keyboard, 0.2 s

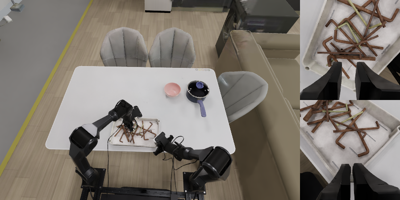R 48 985 344, -48 72 50, 72 0 70, 2. L -139 927 435, -6 100 3, 41 5 -91, 19. Camera 1045, 0 83 56, 100 0 0

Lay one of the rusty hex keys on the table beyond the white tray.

L> a3 w3 e8 j1
